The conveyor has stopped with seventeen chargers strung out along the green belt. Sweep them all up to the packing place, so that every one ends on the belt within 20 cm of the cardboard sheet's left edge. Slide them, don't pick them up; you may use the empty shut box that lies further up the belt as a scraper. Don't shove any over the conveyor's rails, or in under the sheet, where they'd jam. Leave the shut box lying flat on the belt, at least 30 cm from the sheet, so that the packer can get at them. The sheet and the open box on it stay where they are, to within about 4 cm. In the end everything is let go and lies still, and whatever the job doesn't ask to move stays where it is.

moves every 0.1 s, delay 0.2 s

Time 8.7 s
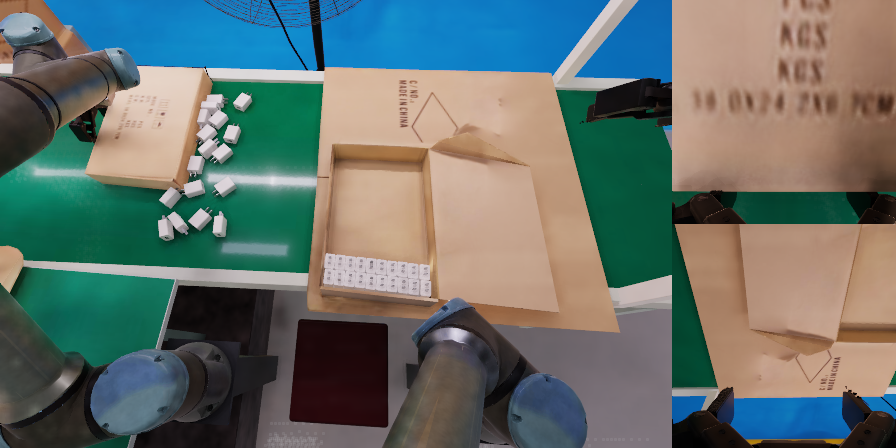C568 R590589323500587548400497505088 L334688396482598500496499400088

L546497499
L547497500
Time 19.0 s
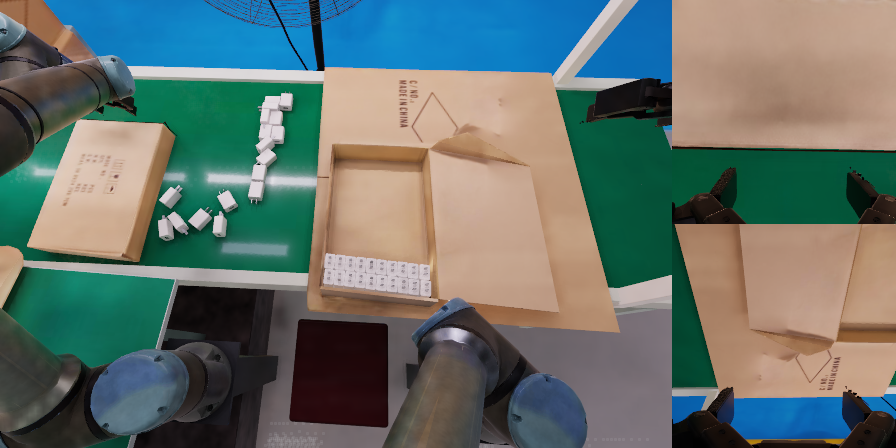C568 R590589323500587548400497505088 L348675403502596527400500505088

L458499443498453498500
L455501438498451498500
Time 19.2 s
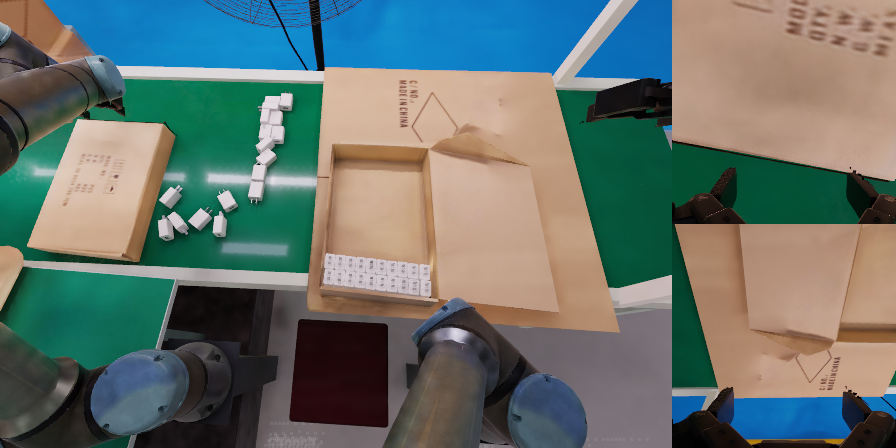C568 R590589323500587548400497505088 L342673396497597526402501482088

L455501438498452498500
L456501438497452498500
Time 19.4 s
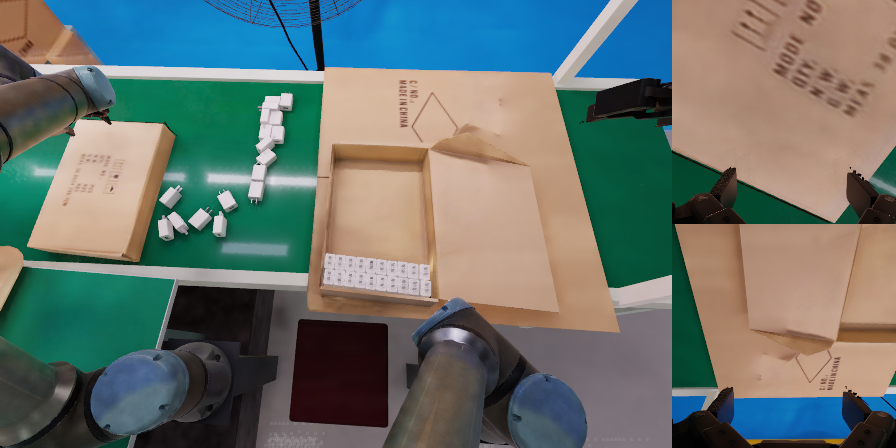C568 R590589323500587548400497505088 L334673385490597522412502453088

L456501438498452498500
L457501439498453498500
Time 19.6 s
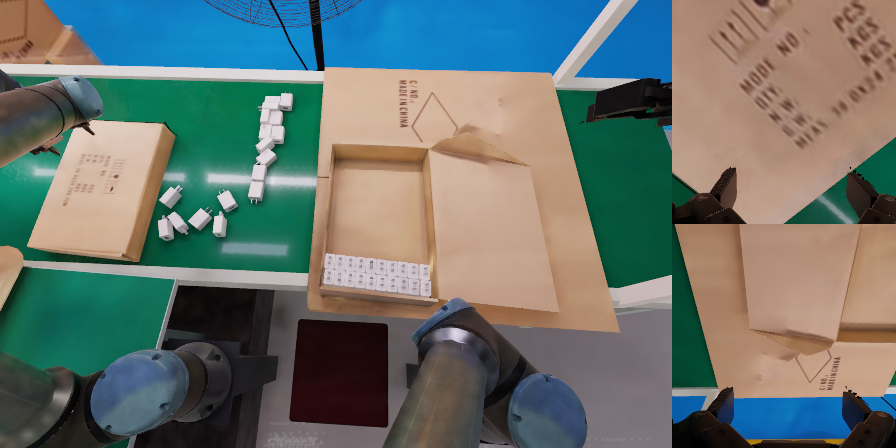C568 R590589323500587548400497505088 L328674377486597518425502434088

L458501441498454498500
L468501455498465498500
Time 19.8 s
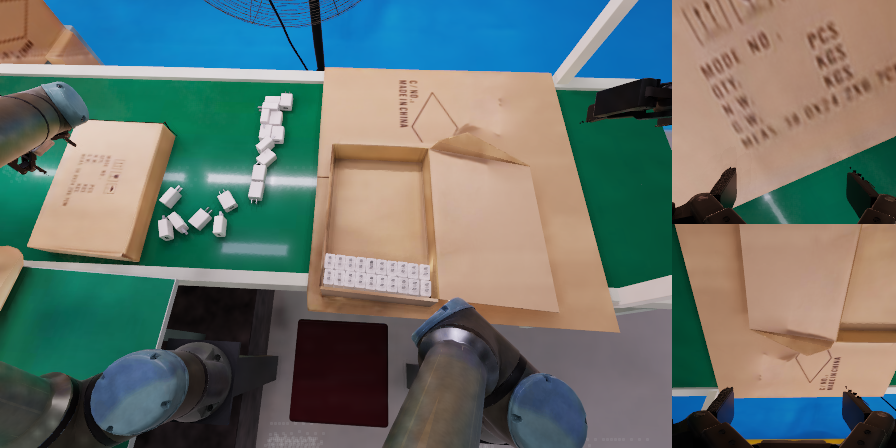C568 R590589323500587548400497505088 L318674363483598510455501411088

L477499469499475499500
L490498487500489500500
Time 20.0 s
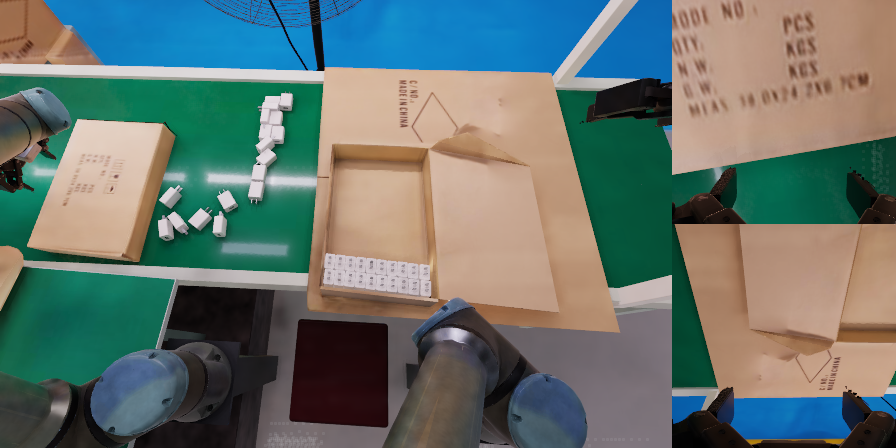C568 R590589323500587548400497505088 L312675354482598505476501403088

L495498495500495500500
L500498501
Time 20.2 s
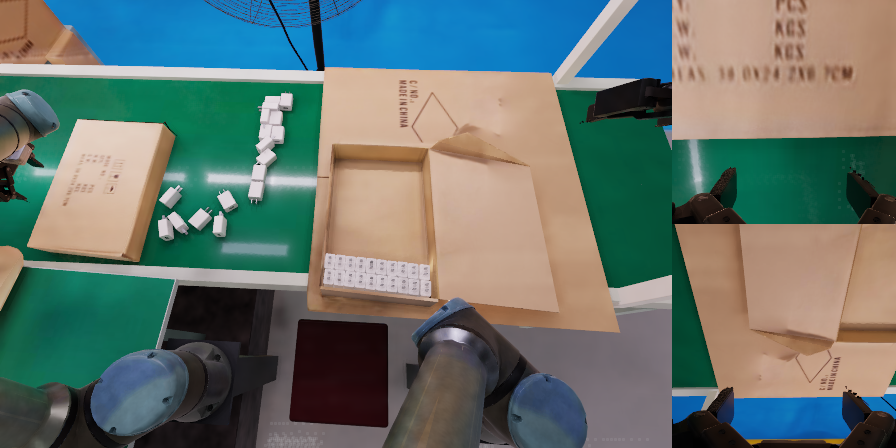C568 R590589323500587548400497505088 L307675347482598500495500400088

hold
hold
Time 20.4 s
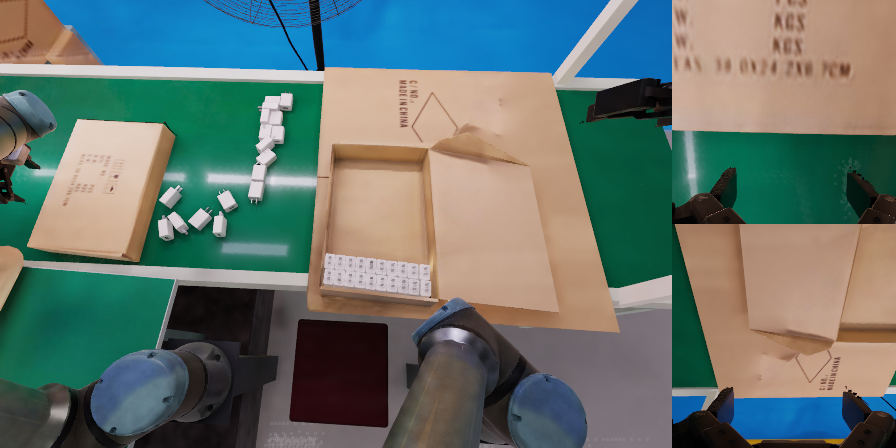C568 R590589323500587548400497505088 L307675347482598500497499400088

hold
L499507500
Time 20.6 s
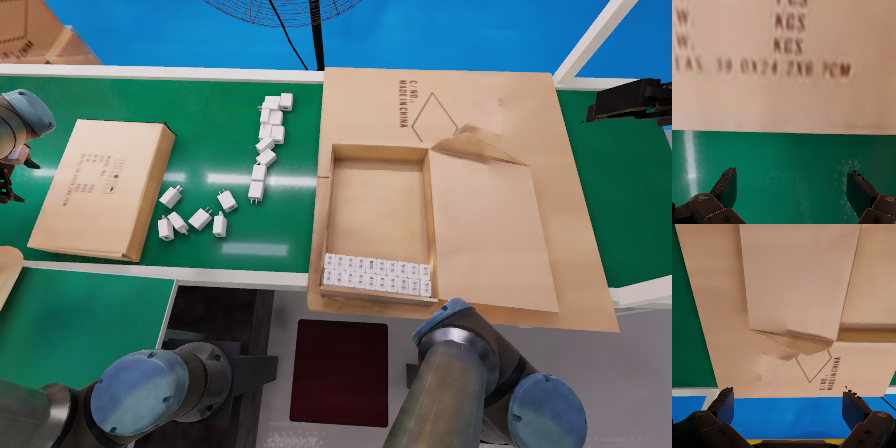C568 R590589323500587548400497505088 L307675347482598500497499400088

L499515500500502500500
L499528500
L499535499500502500500
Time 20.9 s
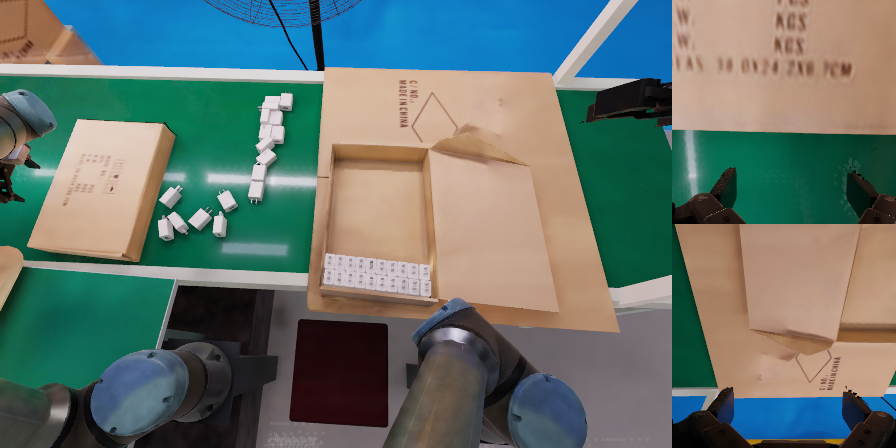C568 R590589323500587548400497505088 L306676347482598500497500400088

L504529499
L508520498
